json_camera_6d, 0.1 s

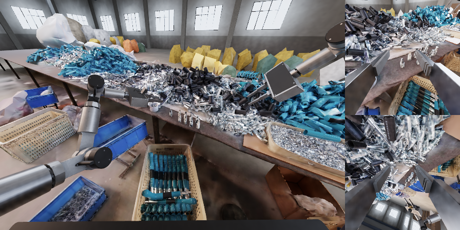R 397 -80 590, -42 45 79, -22 79 -57, 45. L -80 -92 677, 83 4 56, 47 50 -73, 49. Base. Camera 449, 1 -83 -56
{"right": {"position": [0.397, -0.080, 0.590], "rotation": [0.880, 0.411, 0.240, -0.215, 0.794, -0.569], "gripper": 0.045}, "left": {"position": [-0.080, -0.092, 0.677], "rotation": [0.308, -0.866, -0.393, 0.472, 0.498, -0.727], "gripper": 0.049}, "base": [0.000, 0.000, 0.000]}

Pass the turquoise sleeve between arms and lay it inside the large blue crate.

{"right": {"position": [0.517, -0.062, 0.590], "rotation": [0.925, 0.361, 0.117, -0.242, 0.799, -0.551], "gripper": 0.046}, "left": {"position": [-0.080, -0.092, 0.677], "rotation": [0.308, -0.866, -0.394, 0.472, 0.498, -0.727], "gripper": 0.050}, "base": [0.000, 0.000, 0.000]}
